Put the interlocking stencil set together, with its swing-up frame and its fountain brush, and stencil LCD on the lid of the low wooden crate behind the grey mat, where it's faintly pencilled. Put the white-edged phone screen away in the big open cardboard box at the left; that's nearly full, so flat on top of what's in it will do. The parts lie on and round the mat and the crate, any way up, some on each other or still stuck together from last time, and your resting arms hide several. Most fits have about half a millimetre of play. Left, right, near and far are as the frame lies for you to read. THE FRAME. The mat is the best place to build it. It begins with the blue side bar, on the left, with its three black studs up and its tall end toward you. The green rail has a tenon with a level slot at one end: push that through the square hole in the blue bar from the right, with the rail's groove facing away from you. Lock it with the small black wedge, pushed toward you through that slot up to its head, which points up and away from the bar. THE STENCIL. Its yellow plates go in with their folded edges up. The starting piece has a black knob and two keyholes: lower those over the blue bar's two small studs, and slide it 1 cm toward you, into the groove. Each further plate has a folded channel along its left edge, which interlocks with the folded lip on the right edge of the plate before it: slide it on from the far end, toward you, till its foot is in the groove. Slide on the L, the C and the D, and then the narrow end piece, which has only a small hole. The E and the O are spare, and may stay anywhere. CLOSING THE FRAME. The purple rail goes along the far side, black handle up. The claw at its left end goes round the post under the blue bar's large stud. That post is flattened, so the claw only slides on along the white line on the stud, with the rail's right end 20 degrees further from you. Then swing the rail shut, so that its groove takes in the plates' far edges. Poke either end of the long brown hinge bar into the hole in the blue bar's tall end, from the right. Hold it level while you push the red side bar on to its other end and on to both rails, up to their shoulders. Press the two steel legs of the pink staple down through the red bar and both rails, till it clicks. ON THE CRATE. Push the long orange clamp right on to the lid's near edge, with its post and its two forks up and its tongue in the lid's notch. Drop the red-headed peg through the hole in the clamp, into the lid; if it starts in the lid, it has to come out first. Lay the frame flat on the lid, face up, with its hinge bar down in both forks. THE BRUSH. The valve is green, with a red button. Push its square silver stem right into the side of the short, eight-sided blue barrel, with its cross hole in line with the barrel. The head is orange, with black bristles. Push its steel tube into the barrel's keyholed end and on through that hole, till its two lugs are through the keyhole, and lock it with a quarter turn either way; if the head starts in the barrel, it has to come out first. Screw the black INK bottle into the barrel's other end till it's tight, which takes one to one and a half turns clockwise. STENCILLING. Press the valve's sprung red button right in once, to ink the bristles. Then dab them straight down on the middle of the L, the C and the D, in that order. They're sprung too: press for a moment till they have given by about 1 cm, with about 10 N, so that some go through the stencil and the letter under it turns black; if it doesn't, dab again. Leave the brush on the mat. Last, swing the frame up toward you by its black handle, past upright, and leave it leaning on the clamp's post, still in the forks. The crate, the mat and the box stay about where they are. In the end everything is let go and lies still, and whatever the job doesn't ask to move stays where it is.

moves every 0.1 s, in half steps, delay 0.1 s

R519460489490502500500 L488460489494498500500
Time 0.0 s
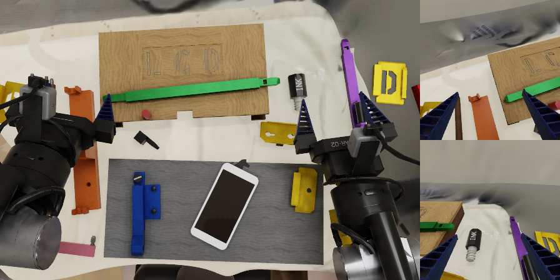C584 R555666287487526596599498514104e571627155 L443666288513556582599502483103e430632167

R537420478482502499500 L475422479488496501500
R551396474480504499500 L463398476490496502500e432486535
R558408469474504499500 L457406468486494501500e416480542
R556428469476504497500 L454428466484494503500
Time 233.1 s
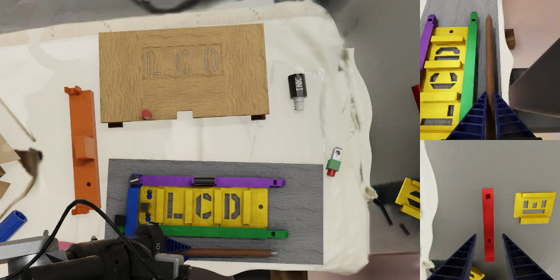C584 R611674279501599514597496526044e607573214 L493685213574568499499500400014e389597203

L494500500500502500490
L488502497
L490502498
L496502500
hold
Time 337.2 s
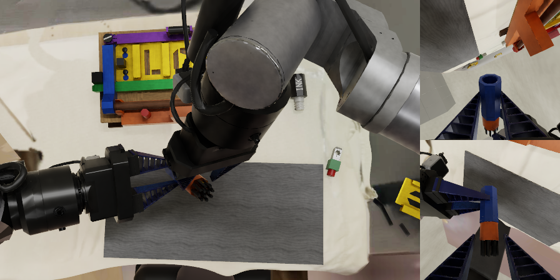C584 R495643247473588462589538526048e563570241 L489656251589540523495459591032e385595199

R496512494
R498510494500500498460
R500504496500500498460
R500502498498500500467
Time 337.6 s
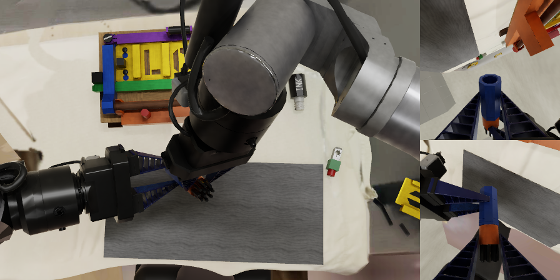C584 R494645246474589462589538526032e563571241 L489656251589540522495459591032e385595199

R500502498498500500471
R500502498500500500471
R500502498500500500471
hold
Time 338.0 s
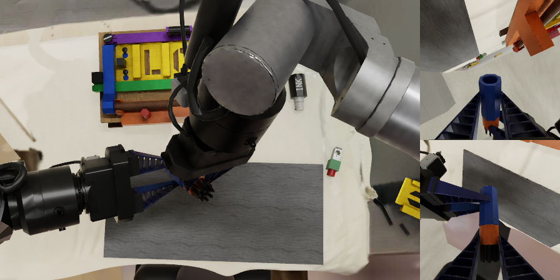C584 R494645246474588462589538526030e563571241 L489657251589540522495459591032e385595199

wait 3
R502498498
R502494498
R504492496
R504490496
R504494498 L498502504
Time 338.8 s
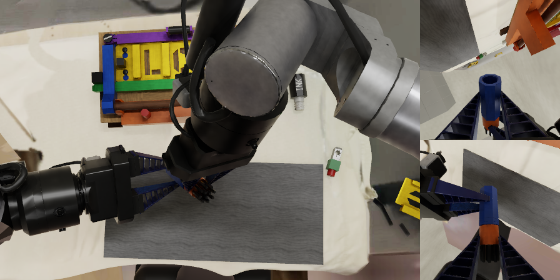C584 R494644245473588461589538526030e563571241 L490656251589539522495459591032e385595199

R500500500 L496502504
L496504504
L496504502
hold
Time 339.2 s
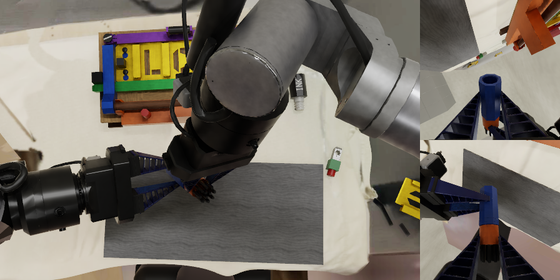C584 R494644245473588462589538526030e564571241 L490656251589539522495459591032e385595199

hold
R500500500494514506490
R500500500485528511490
R500500498483532515490
R500500498483530513490
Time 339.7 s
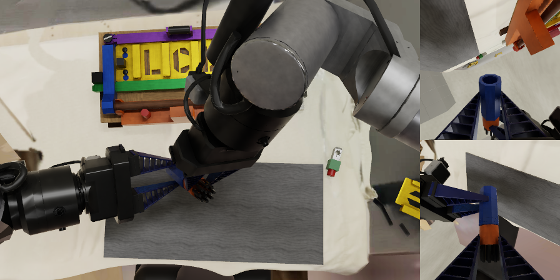C584 R494644246463584460589544512030e569573240 L489656251589539522495459591032e385595199

R502498498481532513490
R502498498481532513490
R502498498481530513490
R500500498481530515490
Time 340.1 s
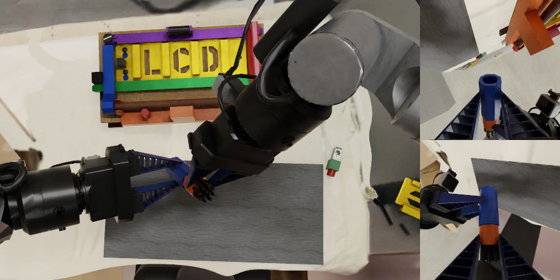C584 R494644246444573461583553482030e579578235 L489656251589539522495459591032e385595199

R500500498483532515490
R502498498483532513490
R502498498481530513490
R502498498481532513490
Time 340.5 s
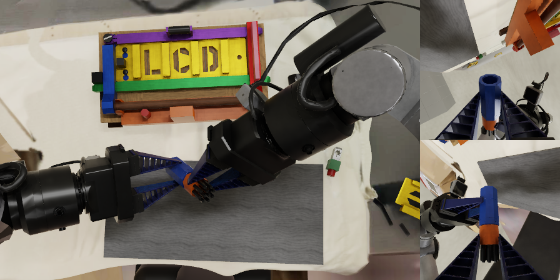C584 R494644246430563466571558460030e587583229 L489656251589539522495459591032e385595199

R500498498481532513490
R500498498483530513490
R502498498483530513490
R502498498483532513490
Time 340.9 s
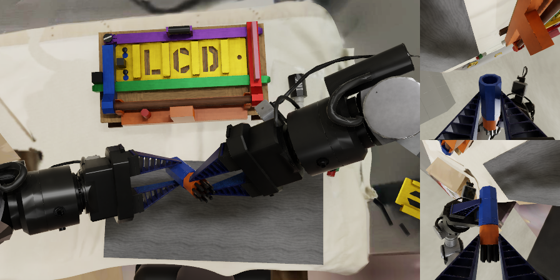C584 R494644246417550478551557436030e595588221 L489656251589539522495459591032e385595199

R502498498481532515490
R502498498481530515490
R500498498483530513490
R500498498483532513490
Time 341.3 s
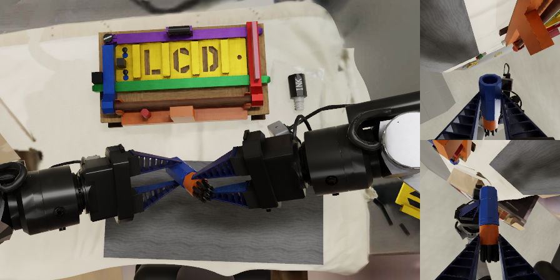C584 R494644246409540491531552421030e601592212 L489656251589539522495459591032e385595199

R502498498483532513490
R502498498483530513490
R502500498490516508490
Re501510484
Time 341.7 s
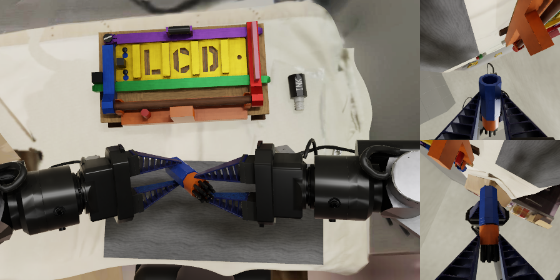C584 R494644246405532506509544411030e605596203 L489656251589539522495459591032e385595199

Re500508492
hold
hold
hold
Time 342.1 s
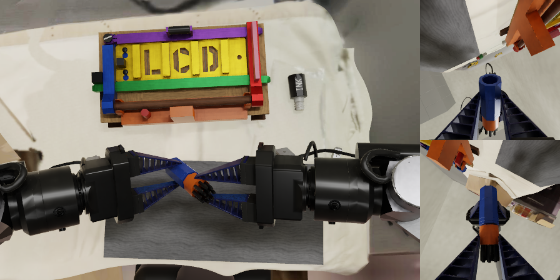C584 R494644246405531507508543410030e605597201 L489656251589539522495459591032e385595199

R500498502498504502490
R500498502498506502490
R500498500498508502490
R500500500496508504490 L502496500
R502498498 L506494498
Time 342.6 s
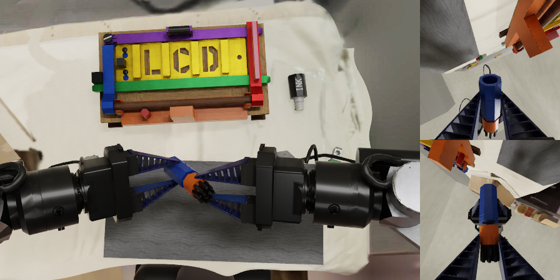C584 R494643246405529510503542409030e605598199 L489657252589540523495459591032e385595199

R504496498 L504496498
R504496498 L504496500
R504494498 L502496500
R506492496
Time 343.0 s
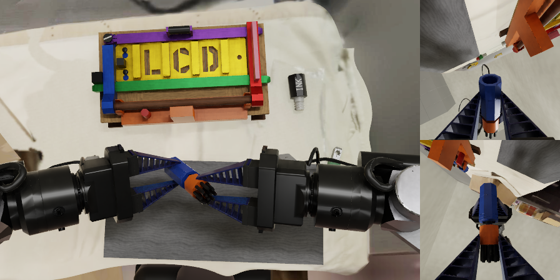C584 R494643246405529511502541409030e606598198 L489657251589540523495459591032e385595199

R506490496
R506490496
R506490496
R506490496
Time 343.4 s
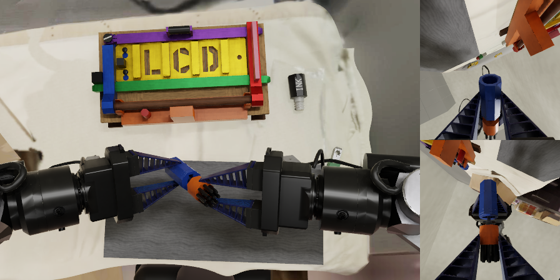C584 R496640245405529511502541409030e608596197 L489656251589539522495459591032e385595199

R506490496
R506490496
R506488496
R506490496
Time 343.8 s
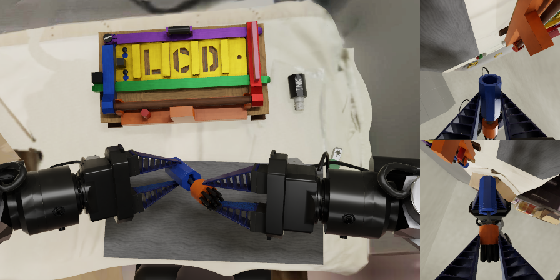C584 R497638243405529510503541409030e609594196 L489656251589539522495459591032e385595199

R506490498
R508488498
R508488498
R506490498
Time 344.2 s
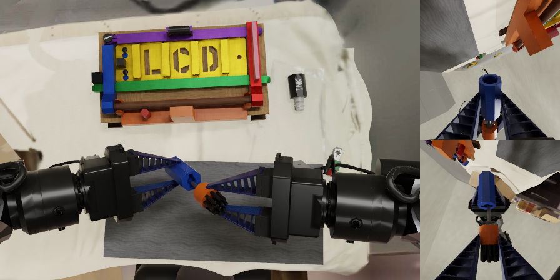C584 R498636242405529510503541409030e610592195 L489656252589539522495459591032e385595199

R506488498
R506488500
R504494502
hold
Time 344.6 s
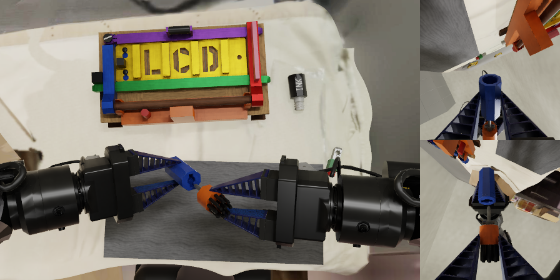C584 R499634242405529510503541409030e612590194 L489656252589539522495459591032e385595199

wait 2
R524494501
R546490498
R532496498544486494490
R510502500589474488490
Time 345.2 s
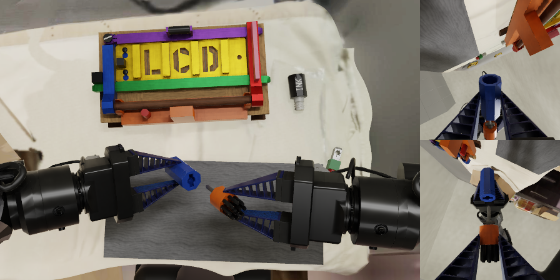C584 R504633241405529510505547412030e613588192 L489656251589539522495459591032e385595199

R500498504601470489490
R498496502599470491490
R498496502599470491490
R500498500601470489490
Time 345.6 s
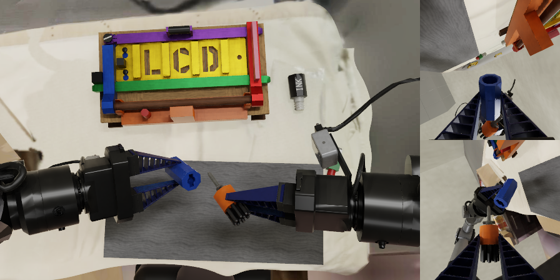C584 R505634241405530511525592470030e613592190 L489656251589539522495459591032e385595199

R498496500601468489490
R498496498599468489490e489532475
R498496500599470491490e487536471
R500496502601470491490
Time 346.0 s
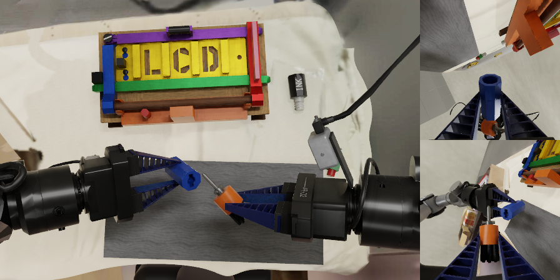C584 R505634241405530511530577556030e611596185 L489656251589539522495459591032e385595199

R514524501561486483490
R526552501523506475490
R524546499511508481490
R522544495511506482490
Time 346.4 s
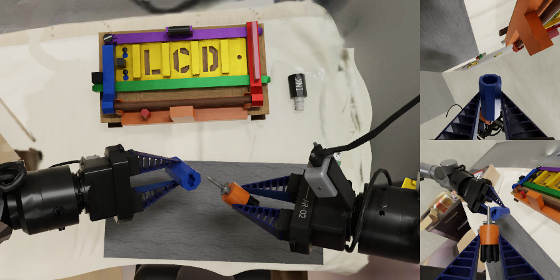C584 R509640242409538517536552577030e612596181 L489656251589539522495459591032e385595199

R530558501513510475490
R522544497509508480490
R520542495509506482490e505492488
R528558499513508475490e503496488
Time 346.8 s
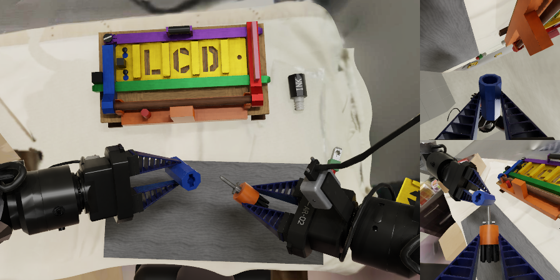C584 R514650242417550526548539579030e614592179 L489656251589539522495459591032e385595199

R522544497509506480490
R520542495509504480490
R530556501511506475490
R518544497507506482490
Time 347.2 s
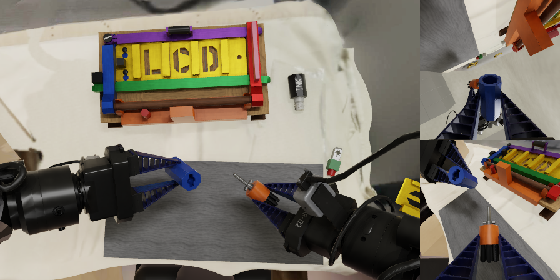C584 R520661243429561534557523579030e614593176 L489656251589539522495459591032e385595199

R518544497507506480490
R526552499509506474490
R520542499507504480490
R512536499505504488490
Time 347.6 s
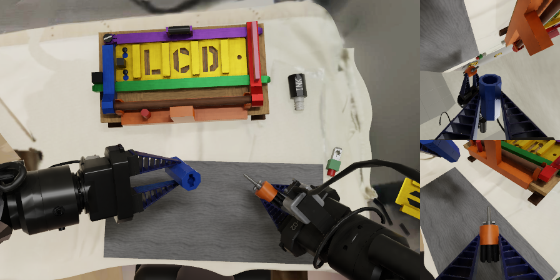C584 R526672243442570541563507577030e610600170 L489656251589539522495459591032e385595199

R508536498502502492490
R508536496500502494490
R508530500502502494490
R506524498502502494490
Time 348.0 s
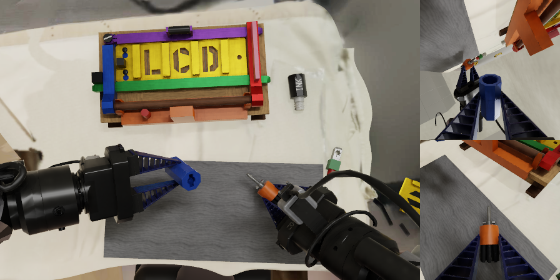C584 R527678243446572544565503576030e607604168 L489656251589539522495459591032e385595199

R504516498
R502514498e500500506
R500516500e500500508
R500516502
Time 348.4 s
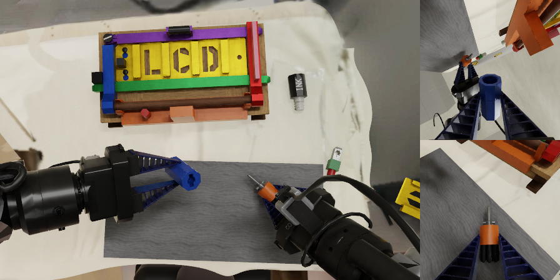C584 R528681242448573544565501576030e606605167 L489656251589539522495459591032e385595199

R500516502
R500512502
R500506502
hold
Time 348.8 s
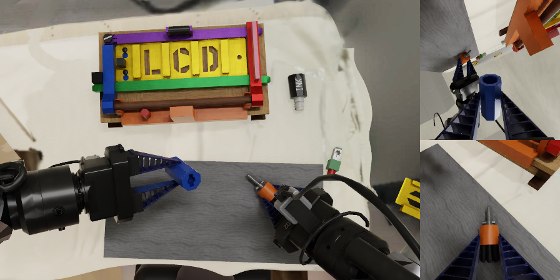C584 R528684242448573544566501576030e606606167 L489656251589539522495459591032e385595199

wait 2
R500500500500500500514
R500500500500500500512
R500500500500500500509
hold
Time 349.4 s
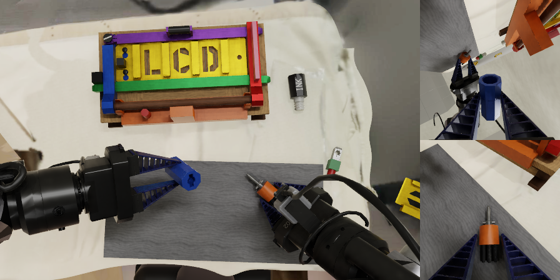C584 R528684243448573544565501576041e606605167 L489656251589539522495459591032e385595199

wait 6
R519474485
R537448472
R541448482490514498500
R534456500484528495500
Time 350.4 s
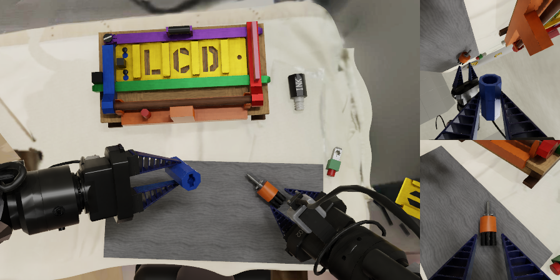C584 R533678239449574544567502574041e609600165 L489656251589539522495459591032e385595199

R527464511484532493500
R525474513484532495500
R523480517486532495500
R525486517488532495500
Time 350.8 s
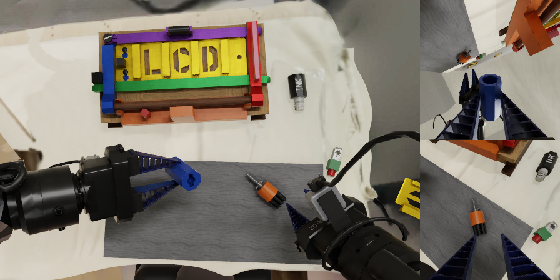C584 R540672241463582544583507556041e608602165 L489656251589539522495459591032e385595199

R523490517490534496500
R527494515490534494500
R523496515490534496500e485522527
R525496515490534496500e484522531
